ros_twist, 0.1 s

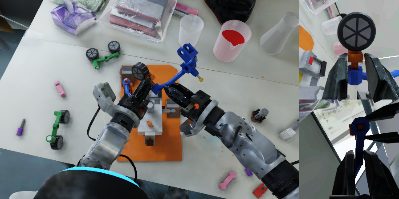R 306 -54 217, 52 85 -11, -76 52 40, 10. L 315 1 200, 94 -28 -19, 7 -38 92, 18. Camera 83 -44 682, 37 6 -93, 16 -99 0

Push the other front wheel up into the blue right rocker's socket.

right_twist: {linear: {x: 0.002, y: 0.001, z: 0.011}, angular: {x: 0.02, y: -0.05, z: 0.04}}
right_gripper: {position: 0.000}
left_twist: {linear: {x: -0.011, y: -0.021, z: -0.006}, angular: {x: -0.07, y: 0.07, z: -0.03}}
left_gripper: {position: 0.005}
